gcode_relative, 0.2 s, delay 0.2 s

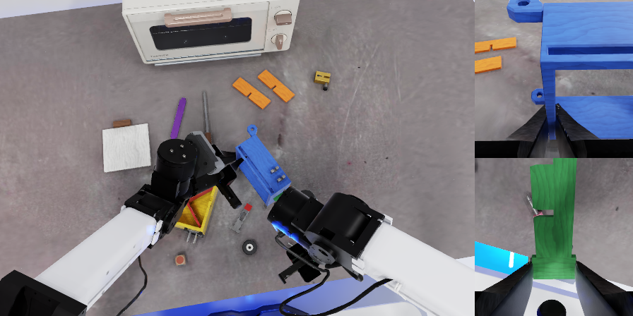R 192 -146 100, -2 -13 -99, 41 -90 11, 37. L 402 -27 77, 42 -76 -49, -89 -45 -5, 6. Camera 153 10 764, 34 -4 -94, -14 -99 0

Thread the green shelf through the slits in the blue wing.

T1 G91 G1 X0.5 Y-0.4 Z0.6 A-0.1 B0.8 C0.0 S24.8
T2 G91 G1 X1.9 Y1.7 Z0.2 A0.1 B-0.2 C0.5 S0.0
